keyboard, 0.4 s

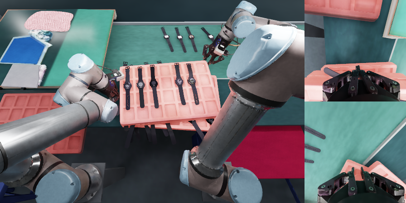R 321 679 549, -31 92 -23, 59 0 -81, 25. L -180 698 334, 25 97 4, -12 -1 99, 0. Camera 759, 0 91 40, 100 -1 0

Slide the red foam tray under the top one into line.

R> d2 s1 x1 L> a4 s2 x1
